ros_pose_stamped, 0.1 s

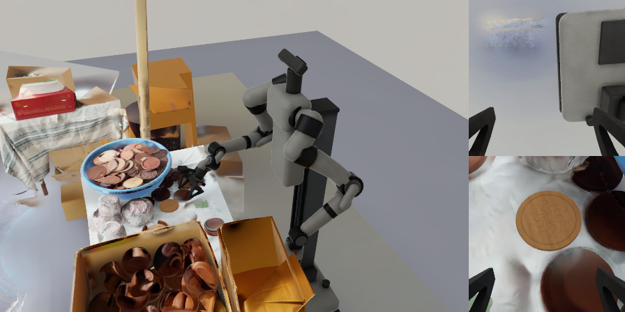R 458 -152 54, 69 16 -71, 23 -97 0, 89. L 122 294 -167, 9 -1 -100, -8 -100 0, 89. Base. Camera 706 1310 1256, -26 -78 -56, -95 32 0
right_pose: {position: {x: 0.4577, y: -0.1521, z: 0.0539}, orientation: {x: -0.918, y: -0.105, z: -0.380, w: 0.045}}
right_gripper: {position: 0.0893}
left_pose: {position: {x: 0.1221, y: 0.2945, z: -0.1669}, orientation: {x: 0.998, y: -0.041, z: 0.044, w: 0.004}}
left_gripper: {position: 0.0890}
base: {forward: 0.0000, left: 0.0000, turn_left: 0.000}

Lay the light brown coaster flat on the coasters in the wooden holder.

right_pose: {position: {x: 0.4651, y: -0.1535, z: 0.0515}, orientation: {x: -0.917, y: -0.102, z: -0.382, w: 0.043}}
right_gripper: {position: 0.0900}
left_pose: {position: {x: 0.1221, y: 0.2944, z: -0.1669}, orientation: {x: 0.998, y: -0.041, z: 0.044, w: 0.004}}
